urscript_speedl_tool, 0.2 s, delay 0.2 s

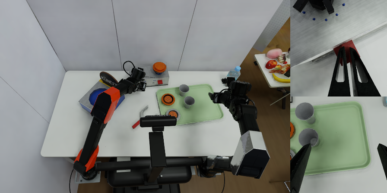R 385 728 474, -1 65 76, 100 0 1, 88. L -22 898 656, 21 75 63, 95 0 -31, 5. Camera 955, 1 85 53, 100 -1 0

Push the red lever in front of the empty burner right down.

speedl(in_tool([0.000, 0.000, 0.000, 0.00, 0.00, 0.00]), a=5) # right
rq_move(15) # right
speedl(in_tool([0.002, 0.001, 0.000, 0.00, 0.00, 0.00]), a=5) # left
rq_move(243) # left
